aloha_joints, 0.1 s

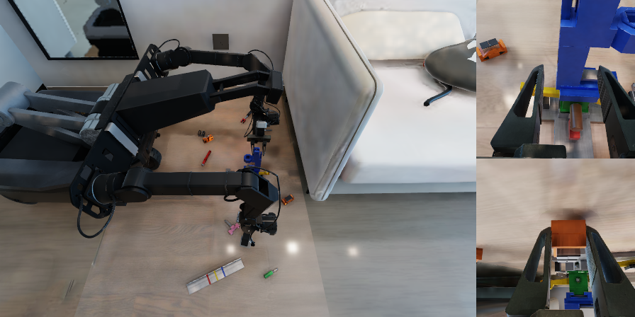R joints 0 103 -64 -27 33 104, 328 -236 24, 8 55 -83, -98 19 3, 26. L joints -24 107 -79 -24 -52 74, 352 18 145, 1 -97 -25, -100 -3 4, 41. Camera 287 -663 980, -2 61 -79, 100 5 1
[-0.427, 1.875, -1.374, -0.416, -0.901, 1.291, 0.41, -0.006, 1.792, -1.121, -0.476, 0.573, 1.810, 0.26]

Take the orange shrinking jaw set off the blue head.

[-0.427, 1.875, -1.373, -0.416, -0.901, 1.291, 0.40, -0.005, 1.788, -1.112, -0.495, 0.573, 1.815, 0.00]
